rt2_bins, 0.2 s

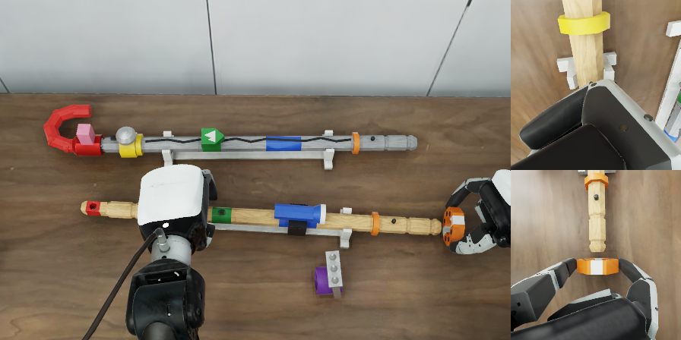R 476 -270 47, -3 39 -92, 100 -6 -6, 52, tips -9 121 183, -8 191 178, -16 123 109, -30 128 112, -51 130 118. L 494 74 37, 11 -34 -93, 98 -11 15, 37, tips 48 133 169, 45 188 164, 39 129 100, 54 130 101, 76 130 103. Camera 150 8 844, 46 0 -89, 1 -100 0

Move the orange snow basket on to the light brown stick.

0 128 128 128 128 128 128 243 128 128 128 128 128 128 128 128 128 128 128 128 128 128 128 128 128 127 128 128 128 155 128 128 128 128 128 128 128 128 128 128 128 128 128 128 128
